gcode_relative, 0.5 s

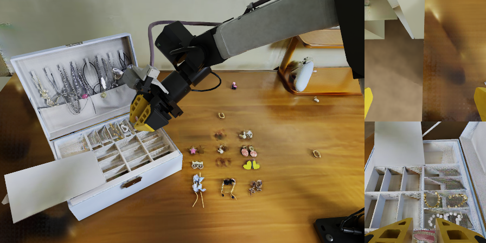R 240 33 87, -40 76 -51, 90 44 -3, 20. L 270 445 304, 46 -1 -89, 0 -100 1, 94. Camera -119 -15 453, 69 -10 -71, -9 -99 4

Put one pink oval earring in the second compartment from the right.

T1 G91 G1 X1.2 Y-0.3 Z-9.6 A-0.2 B0.0 C-0.3 S0.0
